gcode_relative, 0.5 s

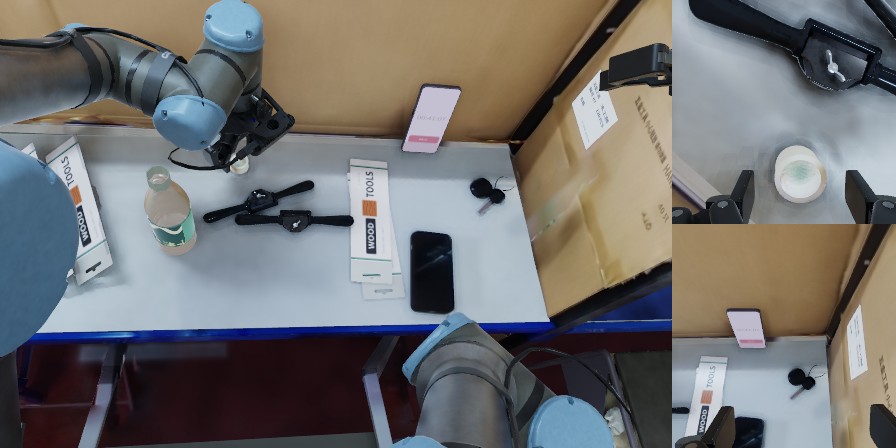R 378 -447 427, 49 1 -87, 0 -100 -1, 87. L 515 17 36, -1 -1 -100, -70 71 0, 63. Camera 0 -5 825, 43 -17 -89, -6 -99 16

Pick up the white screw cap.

T2 G91 G1 X-0.1 Y-0.1 Z-16.2 A0.0 B0.0 C0.0 S62.6
